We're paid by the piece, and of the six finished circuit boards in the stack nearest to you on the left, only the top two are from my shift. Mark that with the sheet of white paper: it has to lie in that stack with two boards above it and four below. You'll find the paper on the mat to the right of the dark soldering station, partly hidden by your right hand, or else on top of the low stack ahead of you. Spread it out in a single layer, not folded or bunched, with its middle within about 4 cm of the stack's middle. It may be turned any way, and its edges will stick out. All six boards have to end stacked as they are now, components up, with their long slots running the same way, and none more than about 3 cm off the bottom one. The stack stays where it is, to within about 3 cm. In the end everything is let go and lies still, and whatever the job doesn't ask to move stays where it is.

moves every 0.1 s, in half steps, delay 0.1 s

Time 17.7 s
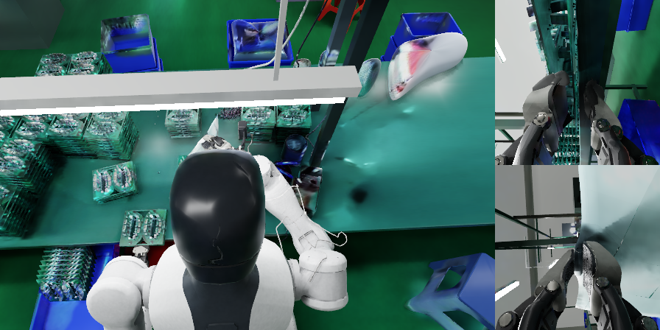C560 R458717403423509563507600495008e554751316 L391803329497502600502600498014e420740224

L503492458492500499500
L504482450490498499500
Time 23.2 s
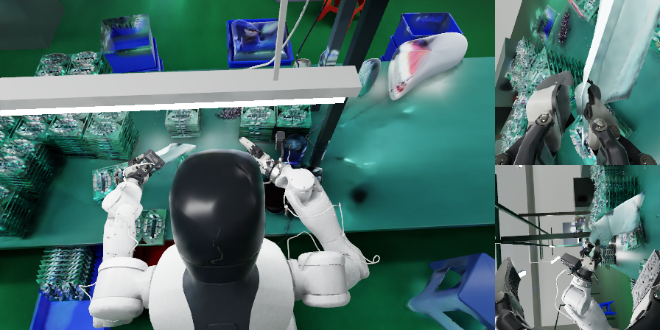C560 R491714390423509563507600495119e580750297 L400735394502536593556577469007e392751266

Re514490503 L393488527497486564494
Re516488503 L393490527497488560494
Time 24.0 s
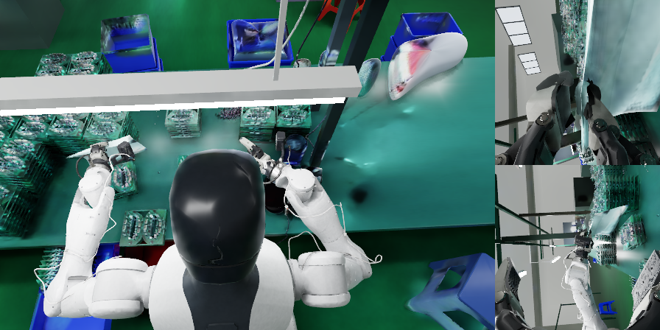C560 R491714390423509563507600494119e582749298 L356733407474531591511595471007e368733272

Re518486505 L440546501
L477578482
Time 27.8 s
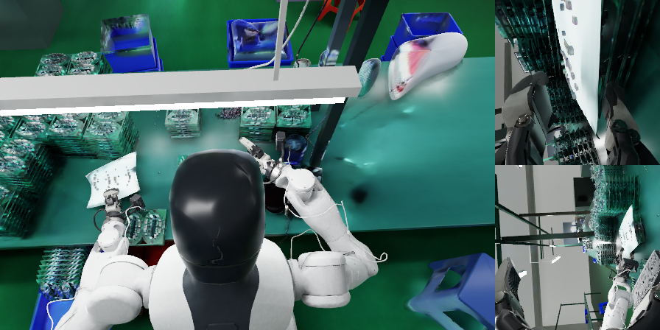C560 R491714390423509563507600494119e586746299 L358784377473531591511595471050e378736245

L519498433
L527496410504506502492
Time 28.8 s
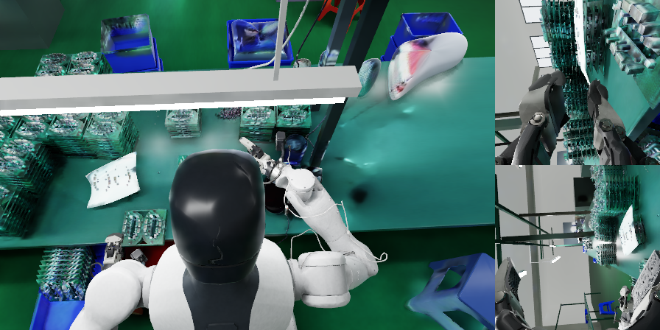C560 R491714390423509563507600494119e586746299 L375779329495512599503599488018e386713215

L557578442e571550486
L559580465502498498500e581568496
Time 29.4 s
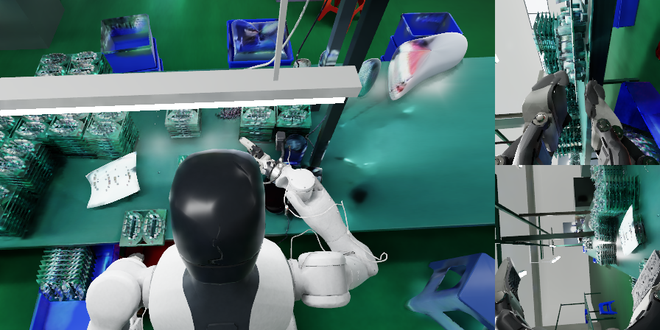C560 R491714390423509563507600494119e586746299 L390799318497510599501600490015e403726215

L510524521e535534517
L499512510
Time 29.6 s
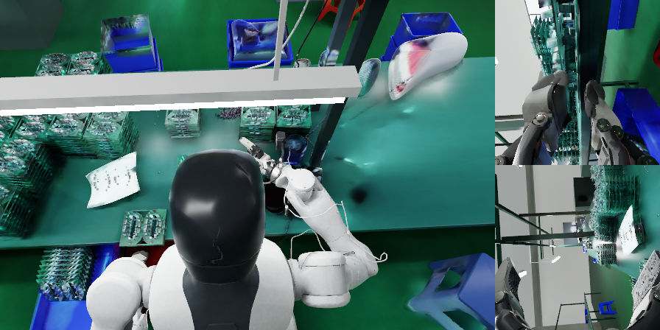C560 R491714390423509563507600494119e586746299 L392803321497509600502600491015e406731217

L496504504
hold
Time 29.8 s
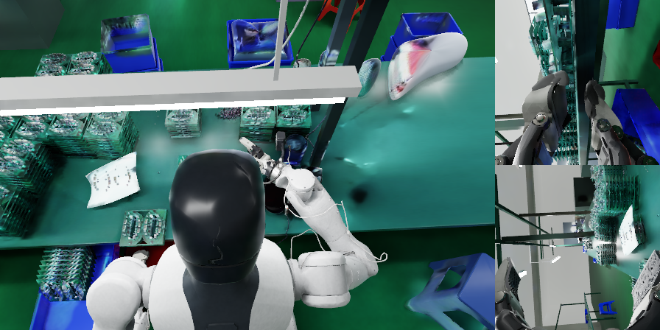C560 R491714390423509563507600494119e586746299 L392803321496509600502600491015e408732218

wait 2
L498502506502500500500
L497500514504500500500
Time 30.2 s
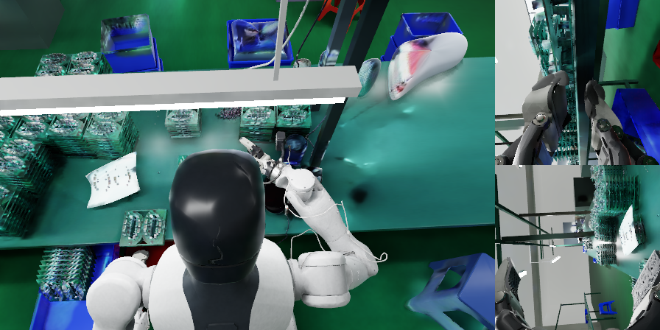C560 R491714390423509563507600494119e586746299 L392803321496509600502600491015e407732218

L498498520
L498498522506500498500e517518511
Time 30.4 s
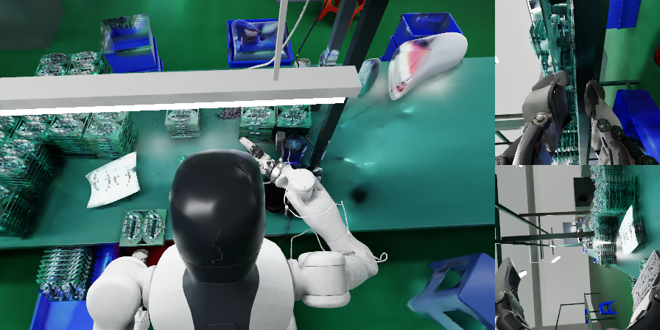C560 R491714390423509563507600494119e586746299 L392803323496508600501600492015e408733219

L498498522e523520514
L494498522504498500500
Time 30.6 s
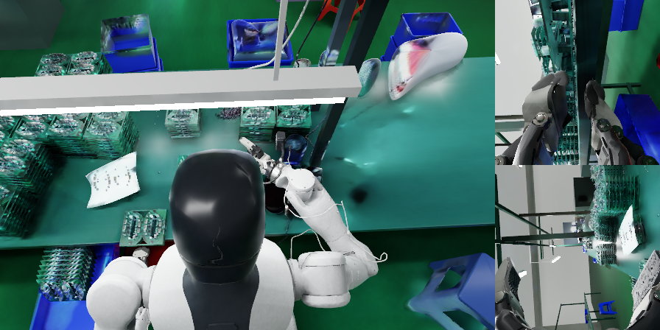C560 R491714390423509563507600494119e586746299 L392803325497506600502600494015e409735220

L496498520
L499498518504500500500
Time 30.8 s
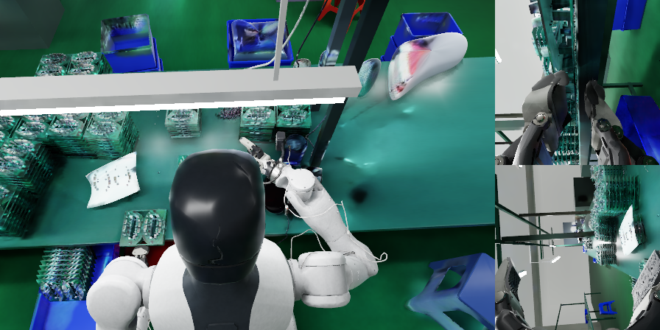C560 R491714390423509563507600494119e586746299 L392803327497505600502600495015e410736221

L499498510
L500500504e512506503
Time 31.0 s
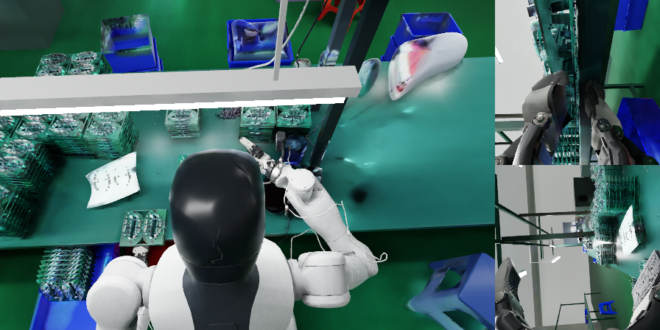C560 R491714390423509563507600494119e586746299 L391803328497504600502600496015e410737222

L500500500500500500486e512504501
L496500502500498500486
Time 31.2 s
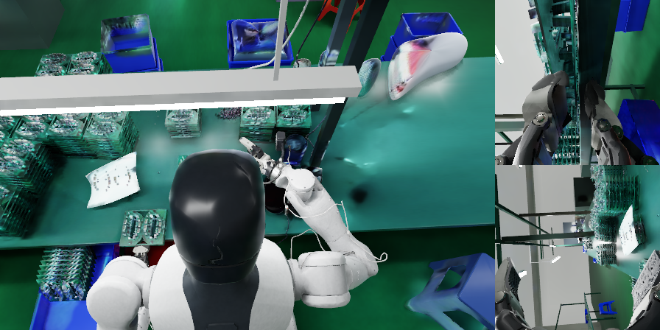C560 R491714390423509563507600494119e586746299 L392803329497503600502600497010e411737222

L498498502500498500495
hold
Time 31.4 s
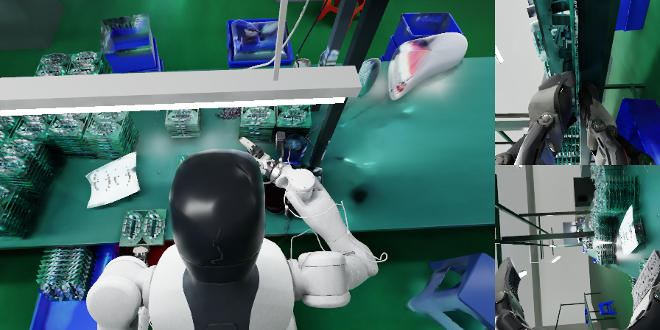C560 R491714390423509563507600494119e586746299 L391803329497504600502600497003e412738222

hold
hold
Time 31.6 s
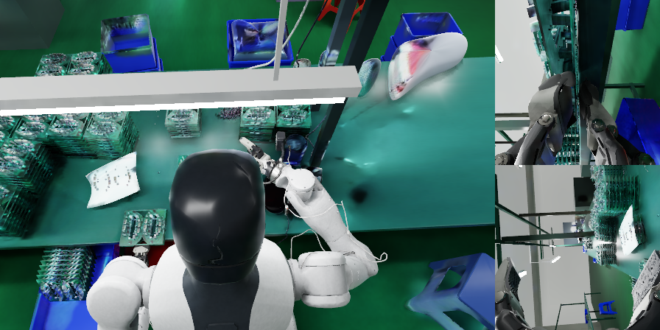C560 R491714390423509563507600494119e586746299 L391803329496504600502600496003e412738222

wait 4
L500490500
L498478500
L496448498
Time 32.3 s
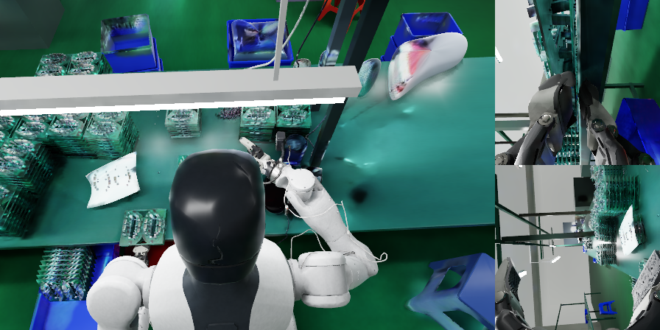C560 R491714390423509563507600494119e586746299 L391802329496504600502600496003e412737221

L496426500
L494410502e511456459
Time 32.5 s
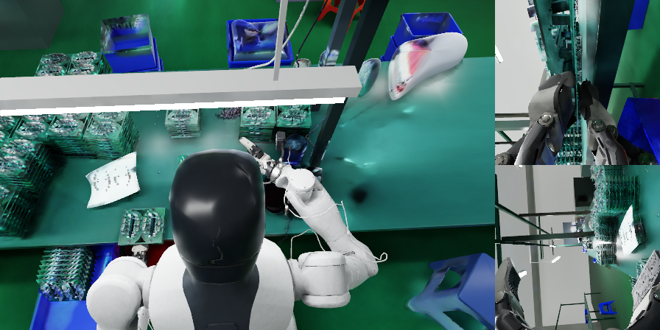C560 R491714390423509563507600494119e586746299 L391797329496505600502600496003e412734219

L492406501e511454461
L480420518
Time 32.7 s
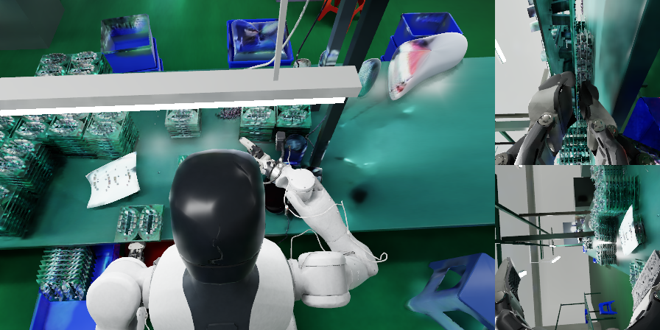C560 R491714390423509563507600494119e586746299 L391788329496505600502600495003e413730215

L471438534502496500498
L455462563502490502498
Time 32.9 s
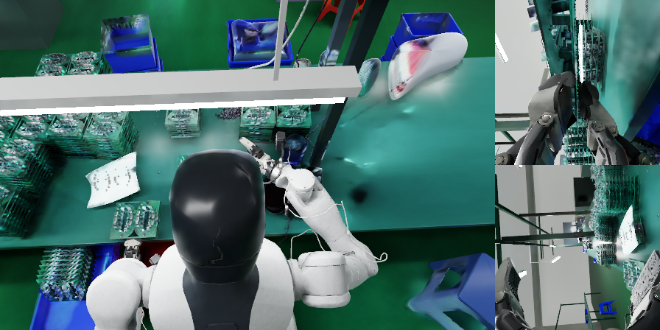C560 R491714390423509563507600494119e586746299 L389781331495505600502600495003e413727213

L443478584502488502498
L436484599504488500498
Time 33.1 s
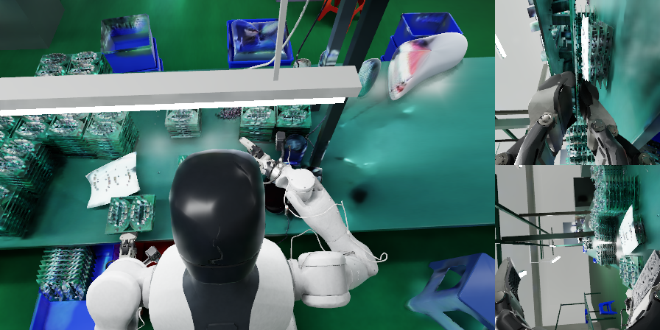C560 R491714390423509563507600494119e586746299 L384779337491506599502600494003e411729215

L431486603504486500498
L431490603504486500498
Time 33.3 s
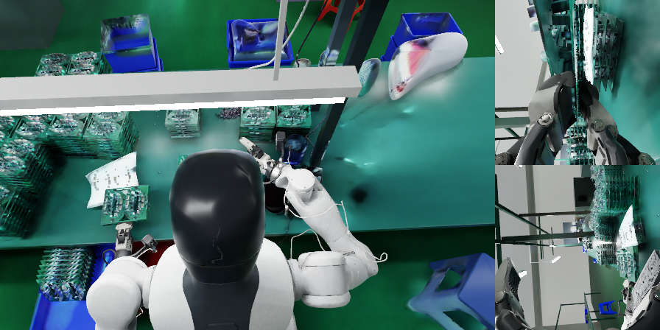C560 R491714390423509563507600494119e586746299 L377779347487506599503600495003e409735221

L431488605504486500498e454550579
L431488603502486500498e449542582
